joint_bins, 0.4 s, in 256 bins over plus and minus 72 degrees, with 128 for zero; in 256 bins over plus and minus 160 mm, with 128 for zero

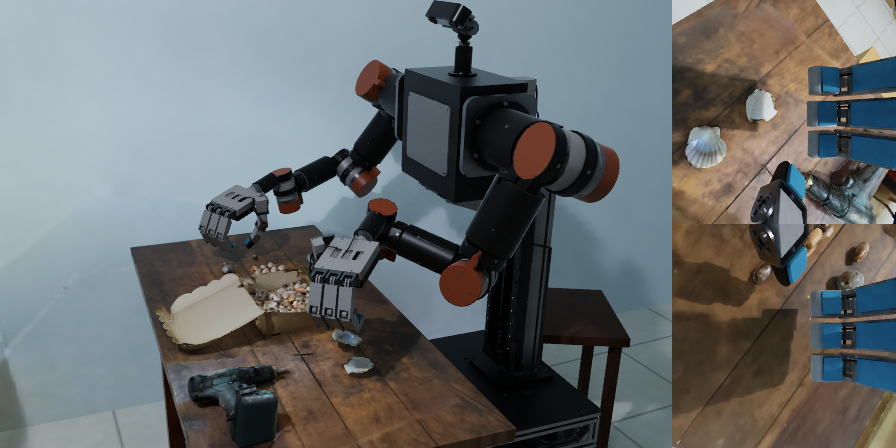R joints 120 -72 50 62 -52 11 -105, 512 -329 45, -3 -8 -100, -100 -4 3, 17, tips -99 -69 133, -90 -97 126, -64 -112 121, -39 -129 119. L joints -112 -99 -44 83 -111 98 -74, 480 343 138, -9 -8 -99, 21 97 -10, 15, tips -99 72 131, -88 97 123, -61 110 119, -34 124 112. Camera 948 1675 859, -32 -88 -34, -94 34 0

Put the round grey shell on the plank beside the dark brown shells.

120 129 133 134 130 137 126 32 128 128 128 128 128 128 128 128 128 128 128 128 128 128 128 128 128 128 128 28 128 128 128 128 128 128 128 128 128 128 128 128
